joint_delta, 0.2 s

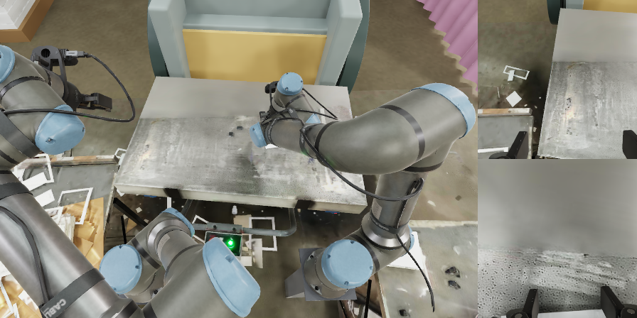R joints -64 -110 -115 -30 87 18, 593 -170 66, 28 6 -96, 15 -99 -2, 62. L joints -45 -54 -109 -86 72 41, 371 363 431, 48 1 -88, 1 -100 -1, 88. Camera -105 -29 972, 50 1 -87, -2 -100 -2

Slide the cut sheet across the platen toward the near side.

R506514482504495520499
